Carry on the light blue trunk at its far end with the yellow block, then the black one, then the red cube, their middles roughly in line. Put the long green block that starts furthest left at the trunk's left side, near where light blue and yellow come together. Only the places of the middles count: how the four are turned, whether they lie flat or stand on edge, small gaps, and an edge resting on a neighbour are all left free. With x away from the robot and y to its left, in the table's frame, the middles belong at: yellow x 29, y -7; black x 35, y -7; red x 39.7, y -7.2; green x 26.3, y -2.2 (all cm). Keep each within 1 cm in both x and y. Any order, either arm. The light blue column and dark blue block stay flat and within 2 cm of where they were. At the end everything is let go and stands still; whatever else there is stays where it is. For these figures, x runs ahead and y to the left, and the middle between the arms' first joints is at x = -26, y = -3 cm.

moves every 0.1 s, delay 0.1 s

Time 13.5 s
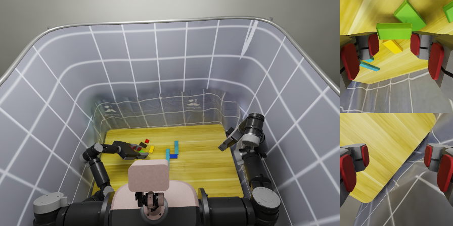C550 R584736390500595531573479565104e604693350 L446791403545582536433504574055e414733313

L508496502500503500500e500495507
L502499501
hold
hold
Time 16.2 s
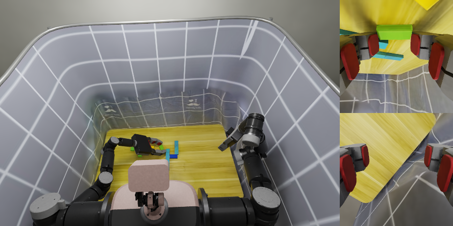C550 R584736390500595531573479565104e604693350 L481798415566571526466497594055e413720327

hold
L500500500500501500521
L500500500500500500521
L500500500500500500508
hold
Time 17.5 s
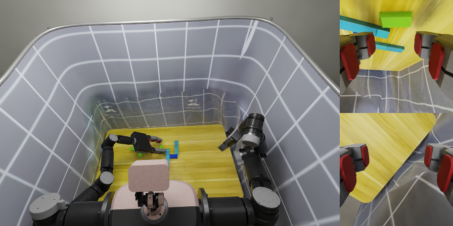C550 R584736390500595531573479565104e604693350 L481790414566571526467497594075e414720327

hold
hold
L493503504499496500500e499504497
L476509513499488499500e499516487
L461512517500481498500e499526476
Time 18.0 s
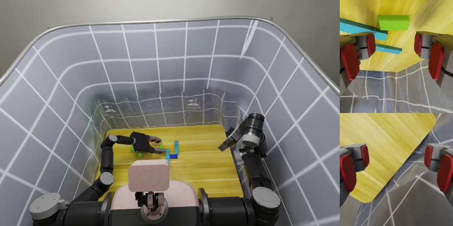C550 R584736390500595531573479565104e604693350 L479791415565571527464497593075e414720326

L460507514501479498500e499531469
L471499507502483498500e498527469
L484496501502491498500e498517479
L494499498501497499500e499506491
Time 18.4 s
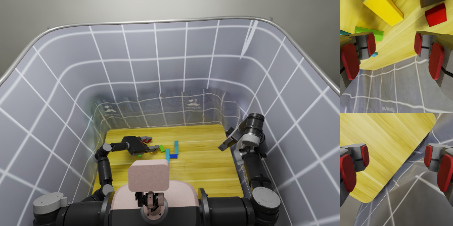C550 R584736390500595531573479565104e604693350 L464792421557568546439498579075e414732314

hold
hold
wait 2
L493501503500496500500e499503496
L474504508501488499500e496512483
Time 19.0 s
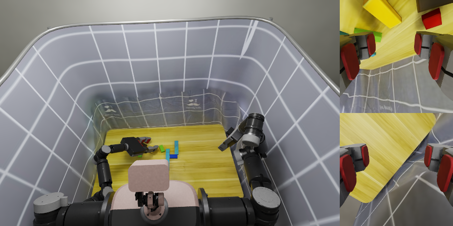C550 R584736390500595531573479565104e604693350 L462792421556567548436498577075e413735311

L457505509503482499500e492521468
L454501504505480498500e490523458
L466494497505483497500e491519458
L482493494503490497500e494511471
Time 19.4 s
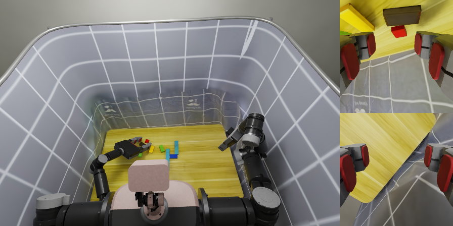C550 R584736390500595531573479565104e604693350 L446792424544562565419497558075e411741300

L494497496502497499500e498504488
L499501498
hold
hold
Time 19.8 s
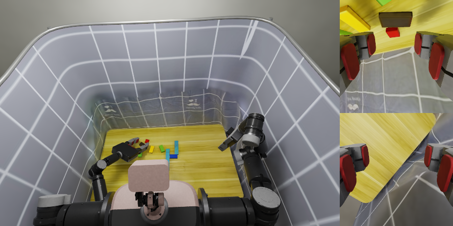C550 R584736390500595531573479565105e604693350 L442790423541560569415497553075e410744293

hold
L500508501e499501499
L500523501e496502497
L500527500e496502496
L500515499e498501498
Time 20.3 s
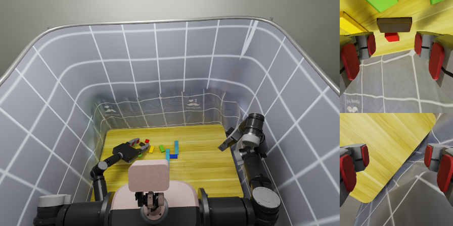C550 R584736390500595531573479565105e604693350 L442794423541559569415496553075e409744293

L500504499
hold
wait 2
L500500500500500500480
L500499500500500500480
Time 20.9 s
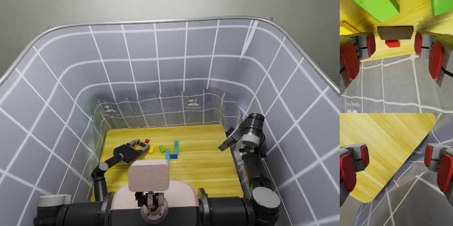C550 R584736390500595531573479565105e604693350 L443798423541560569415497553068e409744292

hold
hold
hold
hold
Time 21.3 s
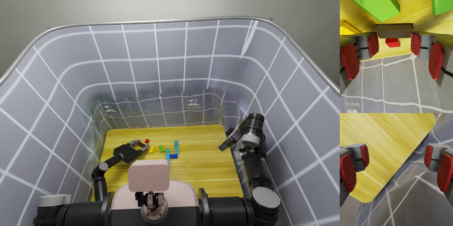C550 R584736390500595531573479565105e604693350 L443798423541559569415497553056e409744292

L500494500
L500488500
L500485501
L500485501
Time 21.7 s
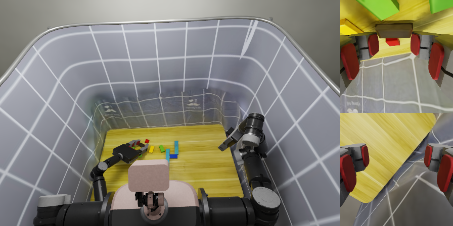C550 R584736390500595531573479565105e604693350 L442795422541560569415497553055e409744292

L500486500
L500490500
L500496501
hold
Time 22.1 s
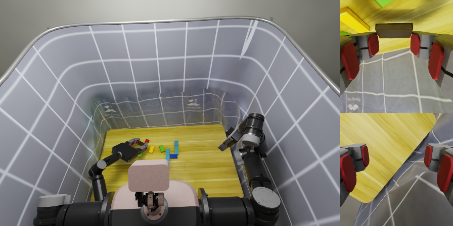C550 R584736390500595531573479565105e604693350 L442791422541560569415497553055e410744293

hold
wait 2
L504500501e501499502
L516501505498499498500e503498507
L532503510496498497500e506495513
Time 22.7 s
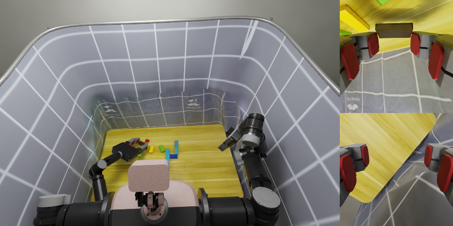C550 R584736390500595531573479565105e604693350 L444791423541560569415498552055e410743294

L545502514496498497500e509492517
L554502515497499497500e511490519
L558501514498499499500e511488521
L558499513499498500500e512487521
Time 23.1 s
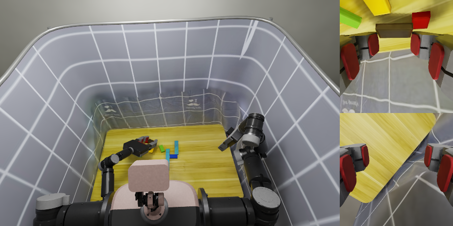C550 R584736390500595531573479565105e604693350 L463793430541562567413505549055e414740301

L554497513501499502500e512486521
L547496512503500503500e511485520
L539495511505500503500e509487516
L530495508505500503500e508488513
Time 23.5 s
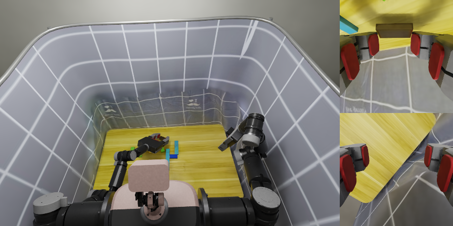C550 R584736390500595531573479565105e604693350 L484792435538562569412502547055e418734310

L521495506504500503500e506490510
L512497504503500502500e504494507
L504498502e501498503
hold
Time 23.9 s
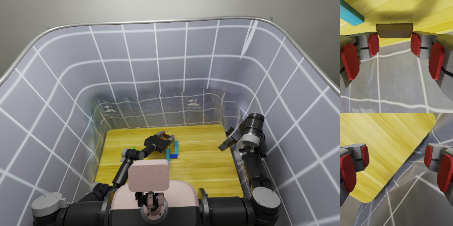C550 R584736390500595531573479565105e604693350 L491790438536559572412497547055e420731313

hold
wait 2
L500508501e499499502
L499523502e496499505
L498526501e496500505
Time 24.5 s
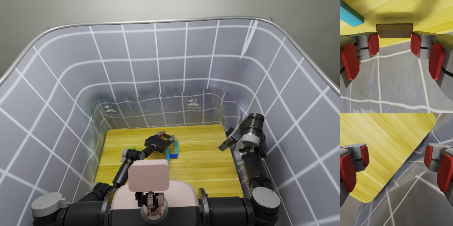C550 R584736390500595531573479565105e604693350 L492793438536559572412497547055e420731314

L498514500e498499503
L499503500
hold
hold
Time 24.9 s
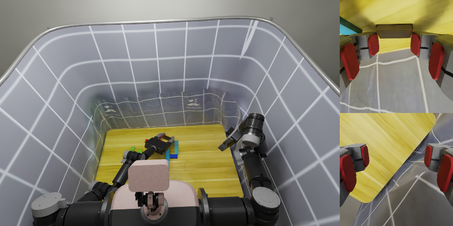C550 R584736390500595531573479565105e604693350 L492797438536559572412497547055e419731315

hold
L500500500500500500519
L500500500500500500519
L500500500500500500505
hold
L500494500
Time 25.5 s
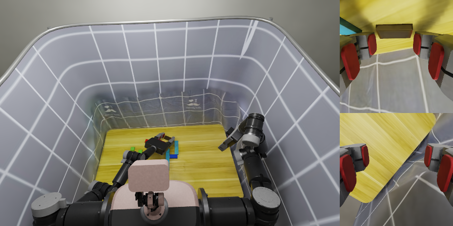C550 R584736390500595531573479565105e604693350 L491797438536559572412497547072e419731315

L500488500
L500485501
L501491500
L501497500
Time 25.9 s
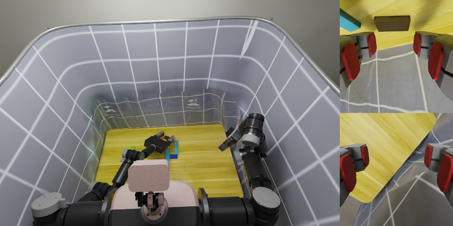C550 R584736390500595531573479565105e604693350 L491793439536559572412496547073e419731314

Le496501504
Le496501504
hold
L499494500500500500473
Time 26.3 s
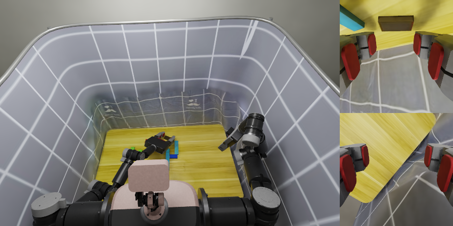C550 R584736390500595531573479565105e604693350 L492793438536559572412497547072e418731315

L500488500500500500473
L500486500
L500493500
hold
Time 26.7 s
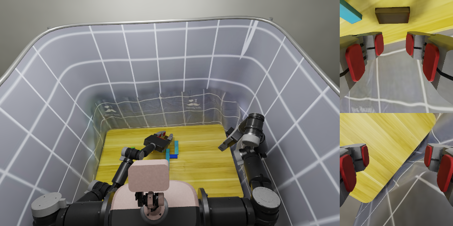C550 R584736390500595531573479565105e604693350 L491789439536559572412496547045e419731315

hold
hold
hold
hold
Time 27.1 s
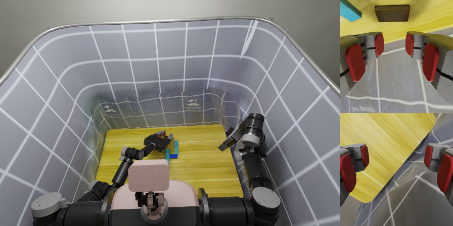C550 R584736390500595531573479565105e604693350 L491788439536559572412496547045e419731315

L499500498e500500500
L496500494498499501500e501502496
L490501488497498501500e502505491
L484501484497497501500e501509485
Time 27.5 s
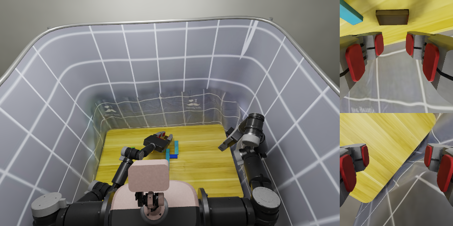C550 R584736390500595531573479565105e604693350 L489789437535561571411497546046e419732313

L476503479496495502500e501510481
L469502476495493503500e502510479
L464502475495492503500e502509478
L462502474495492502500e502508478
